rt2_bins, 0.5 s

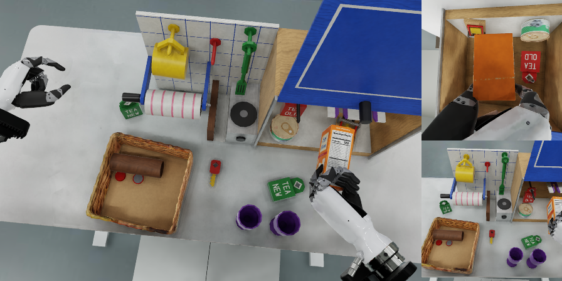R 348 -224 166, 89 -16 -42, 15 99 -6, 40, tips -3 139 200, -2 180 211, -19 118 166, -41 124 160, -62 131 156. L 469 337 173, 53 -75 -41, 84 39 38, 29, tips 13 119 201, 14 168 216, 27 115 170, 49 119 164, 70 124 158. Camera 176 0 757, 32 3 -95, 13 -99 1

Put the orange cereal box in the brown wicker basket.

0 106 148 150 128 114 164 255 128 128 128 128 128 128 128 128 128 128 128 128 128 128 128 128 128 128 128 128 128 162 128 128 128 128 128 128 128 128 128 128 128 128 128 128 128
